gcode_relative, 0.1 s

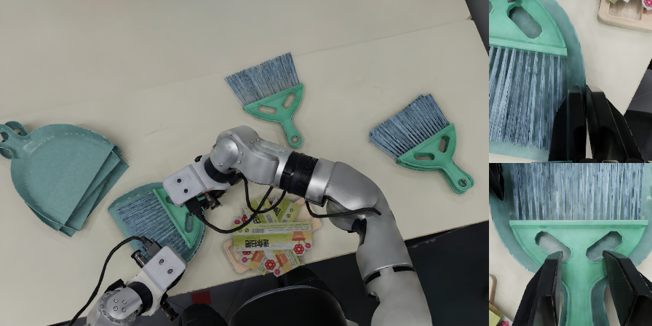R 282 94 47, -24 59 -77, 93 36 -1, 33. L 178 130 30, 32 -58 -75, -87 -49 1, 3. Camera 88 38 937, 26 -6 -96, -23 -97 0

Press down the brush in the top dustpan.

T1 G91 G1 X0.4 Y-0.2 Z-1.5 A0.2 B-0.2 C0.0 S7.0
T2 G91 G1 X0.3 Y0.0 Z0.0 A0.0 B0.0 C0.0 S0.0
